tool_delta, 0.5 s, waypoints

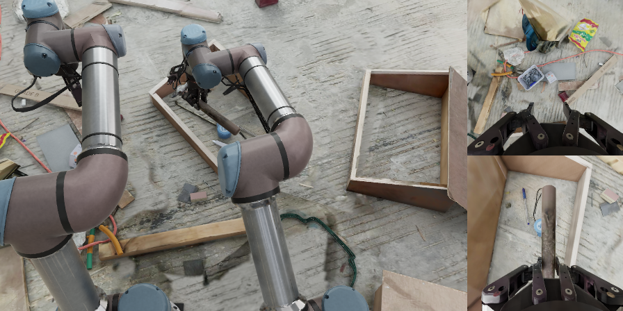R -117 1193 1015, 0 100 0, -67 0 -74, 32. L -447 969 856, 0 100 0, -51 0 86, 69. Camera 1305, 0 83 56, 100 0 0

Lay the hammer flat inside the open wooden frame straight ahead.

R497401512500500486468 L500500499500500501501
